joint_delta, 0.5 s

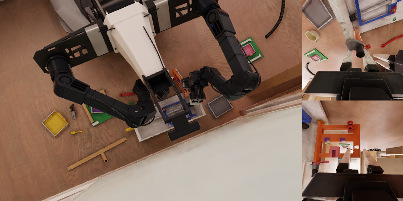R joints 56 142 -59 -60 -4 106, 64 115 140, -12 70 -70, -99 -16 0, 33. L joints -39 100 -24 -45 34 0, 172 176 182, 3 -1 -100, -40 -92 0, 24. Camera 328 -115 1494, -13 6 -99, 42 91 0

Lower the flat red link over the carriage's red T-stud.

R500500500500500500501 L447426515603540465499
